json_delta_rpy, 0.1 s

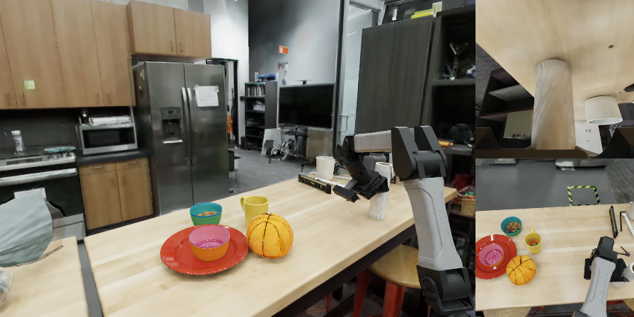R 314 -321 119, -16 -62 -77, 97 -25 0, 44. Camera -127 638 458, 79 -57 -23, -59 -81 -2

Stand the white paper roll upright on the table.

{"arm": {"grip": 0.00}}
